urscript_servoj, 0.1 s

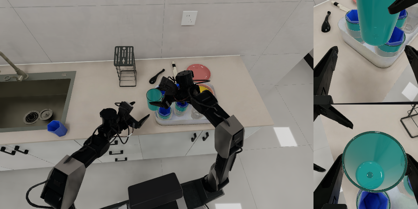R joints 17 108 -107 35 33 -23, 408 -127 237, 50 74 -46, 83 -55 2, 72. L joints -40 112 -82 -16 -17 7, 379 -49 196, 50 -83 -24, -86 -51 -1, 95. Camera -3 -3 869, 49 -16 -85, -28 -96 2
servoj([0.2886, 1.8823, -1.8736, 0.6031, 0.5743, -0.4037]) # right
rq_move(82) # right
servoj([-0.6984, 1.9491, -1.4367, -0.2737, -0.2915, 0.1259]) # left
rq_move(26) # left

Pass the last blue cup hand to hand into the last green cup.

servoj([0.2786, 1.8516, -1.8396, 0.5807, 0.5251, -0.3624]) # right
rq_move(180) # right
servoj([-0.6490, 1.8523, -1.2596, -0.3609, -0.2461, 0.1105]) # left
rq_move(25) # left
